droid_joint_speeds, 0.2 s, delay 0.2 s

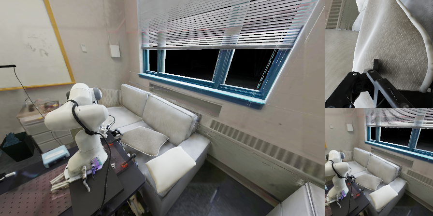R joints 76 73 -2 -96 -54 106 61, 291 304 176, 63 -70 -33, -45 2 -89, 62. Camera -26 -617 996, 65 62 -44, 71 -70 4

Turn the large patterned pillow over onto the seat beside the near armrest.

[0.00, 0.03, 0.01, 0.04, 0.01, -0.01, 0.01, 0.29]
